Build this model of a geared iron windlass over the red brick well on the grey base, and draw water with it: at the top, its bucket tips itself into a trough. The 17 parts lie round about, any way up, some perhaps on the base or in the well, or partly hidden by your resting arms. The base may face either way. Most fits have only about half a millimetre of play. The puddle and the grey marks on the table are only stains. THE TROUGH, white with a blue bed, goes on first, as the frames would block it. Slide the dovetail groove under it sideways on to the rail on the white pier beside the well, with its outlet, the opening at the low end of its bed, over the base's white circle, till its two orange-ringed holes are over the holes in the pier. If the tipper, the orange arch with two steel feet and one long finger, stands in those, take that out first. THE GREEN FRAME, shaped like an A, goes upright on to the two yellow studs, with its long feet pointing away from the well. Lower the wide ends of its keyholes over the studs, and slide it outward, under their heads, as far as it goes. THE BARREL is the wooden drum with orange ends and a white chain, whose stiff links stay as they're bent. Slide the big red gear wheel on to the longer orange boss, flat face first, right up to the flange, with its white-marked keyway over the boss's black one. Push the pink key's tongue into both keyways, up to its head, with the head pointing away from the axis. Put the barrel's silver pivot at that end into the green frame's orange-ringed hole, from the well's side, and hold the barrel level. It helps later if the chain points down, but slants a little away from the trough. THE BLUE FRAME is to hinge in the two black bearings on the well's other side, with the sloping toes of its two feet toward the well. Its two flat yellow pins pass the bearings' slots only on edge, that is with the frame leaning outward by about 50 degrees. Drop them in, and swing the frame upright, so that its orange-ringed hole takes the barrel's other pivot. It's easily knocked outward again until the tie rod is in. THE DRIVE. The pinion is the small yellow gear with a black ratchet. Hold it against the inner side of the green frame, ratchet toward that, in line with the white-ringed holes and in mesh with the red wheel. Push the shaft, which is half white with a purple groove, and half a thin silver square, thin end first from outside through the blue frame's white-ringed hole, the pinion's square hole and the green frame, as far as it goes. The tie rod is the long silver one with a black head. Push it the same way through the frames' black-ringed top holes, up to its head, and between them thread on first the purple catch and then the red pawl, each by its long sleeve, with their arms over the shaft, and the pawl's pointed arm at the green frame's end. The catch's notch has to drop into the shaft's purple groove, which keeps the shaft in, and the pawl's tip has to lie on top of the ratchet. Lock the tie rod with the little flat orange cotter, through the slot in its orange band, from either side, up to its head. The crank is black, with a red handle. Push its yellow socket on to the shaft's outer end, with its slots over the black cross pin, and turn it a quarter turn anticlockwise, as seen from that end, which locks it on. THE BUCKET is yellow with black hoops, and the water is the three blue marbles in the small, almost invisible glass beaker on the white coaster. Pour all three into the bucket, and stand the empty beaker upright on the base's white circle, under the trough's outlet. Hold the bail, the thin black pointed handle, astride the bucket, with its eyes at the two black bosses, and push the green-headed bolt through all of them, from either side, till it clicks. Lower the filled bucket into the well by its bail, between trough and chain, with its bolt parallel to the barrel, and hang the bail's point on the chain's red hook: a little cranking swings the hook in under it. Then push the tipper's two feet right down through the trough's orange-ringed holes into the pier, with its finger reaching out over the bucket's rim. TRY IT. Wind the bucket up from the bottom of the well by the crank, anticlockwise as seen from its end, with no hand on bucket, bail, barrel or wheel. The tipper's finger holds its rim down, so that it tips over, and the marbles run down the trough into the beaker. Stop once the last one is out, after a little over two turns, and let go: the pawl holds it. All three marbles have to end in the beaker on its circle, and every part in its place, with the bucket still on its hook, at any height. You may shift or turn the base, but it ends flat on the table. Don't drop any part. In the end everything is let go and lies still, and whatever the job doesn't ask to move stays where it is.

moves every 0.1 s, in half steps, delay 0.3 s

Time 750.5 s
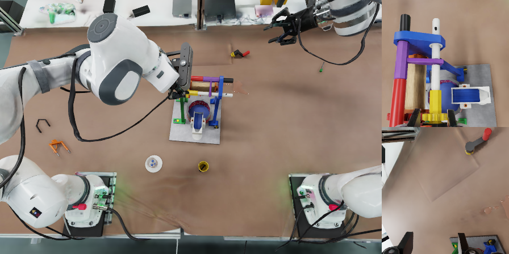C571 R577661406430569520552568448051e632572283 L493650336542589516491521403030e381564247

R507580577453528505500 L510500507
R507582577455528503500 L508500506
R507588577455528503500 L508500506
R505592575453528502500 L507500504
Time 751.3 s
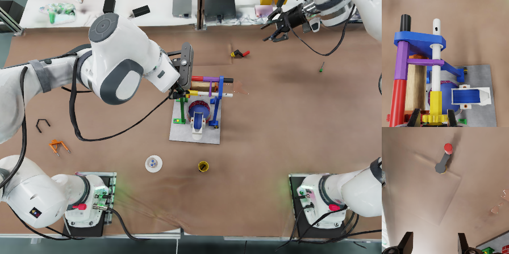C571 R580678424433573513522536409051e627586304 L494650336542589515492521403030e382564247

R491600557467516502500 L507500504
R485600548473512504500 L505502503
R482594538479508503500 L505502503
R480588530481506504500 L505502503
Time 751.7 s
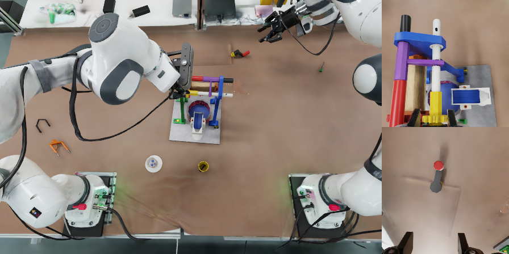C571 R580689432433574508506516401051e626597315 L494650336542589515492521403030e382564247

R479578524485506504500 L505500503
R475566519489502505500 L505500503
R474556514494500506500 L503500502
R473548508496498507500
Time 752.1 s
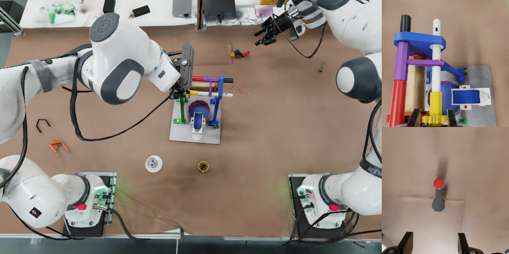C571 R579700437434575505499505400051e625608321 L494650336542589515492521402030e382564248

R472544505497498505500
R472542505497496505500
R472542505497498505500
R472542505
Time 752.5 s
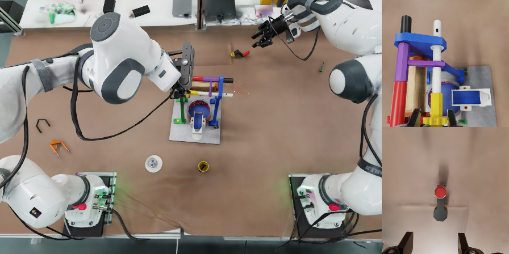C571 R577706438434575504497503400051e624613324 L495650336542589515492520402030e382564248

R475544505
R478540504
R479536506
R481532507
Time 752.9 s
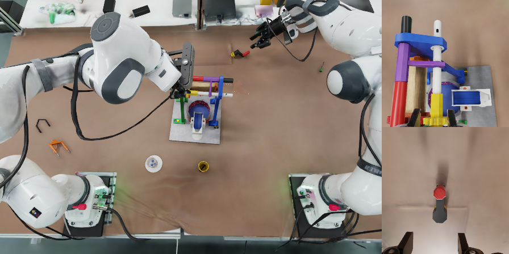C571 R576707438434575503497502400051e624614324 L495650336542589515492520402030e382564248

R484530506
R484530506
R485530504
R485530504
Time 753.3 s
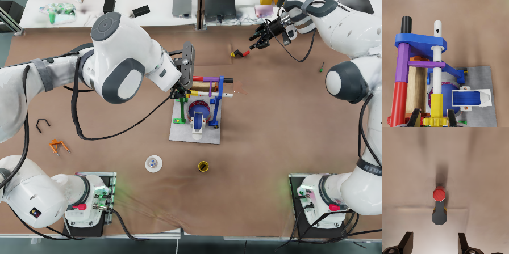C571 R575709438434575503497502400051e623615325 L495650336542589515492520402030e383564248

R483530503
R483530503
R485530504
R485530504
R485530504
R485530504
R485530504
R486528503
R489522502
R494512501
hold
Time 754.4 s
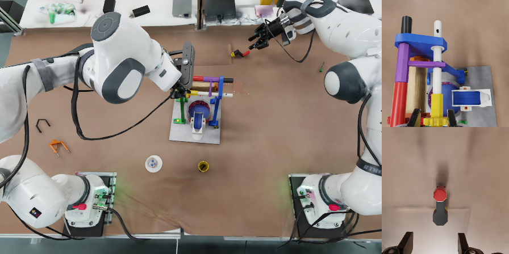C571 R574709439433574503497501400051e623616325 L495650336542589515492520402030e383564248

R501496498
R502494497
R503496495
R502498494
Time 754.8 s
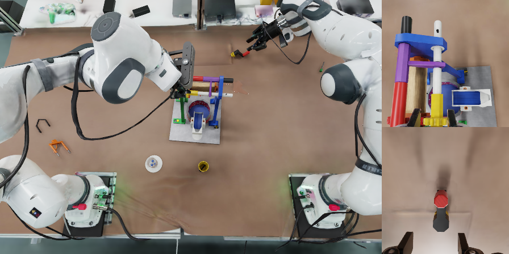C571 R573713440433574503497501400051e623620326 L495650336542589515492520402030e383564248

R502498494
R502498494
R497502491500500500500
R491506489500502500500
R486512488
R486520488
R487524491
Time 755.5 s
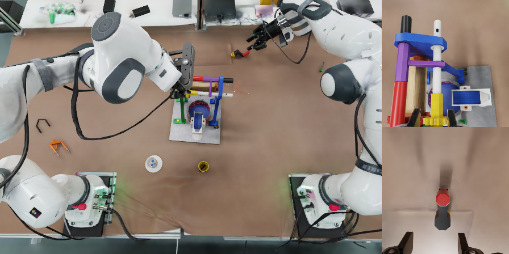C571 R573712440432574503497501400051e623620326 L495650336542589515492520402030e383564248

R487528494
R488528497
R487528498
R484526502
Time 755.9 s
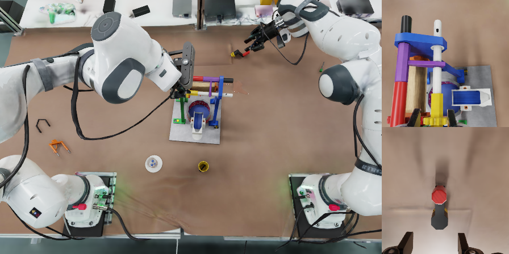C571 R570714439432573503497501400051e621620326 L495650336542589515492520402030e382564248

R483524503
R482524505
R481524507
R481524507
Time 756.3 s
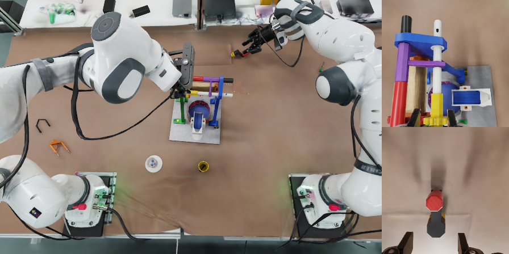C571 R567718438432573502497500400051e620622327 L495650336542589515492520402030e382564248

R480524508
R480524508
R482522509
R486516507
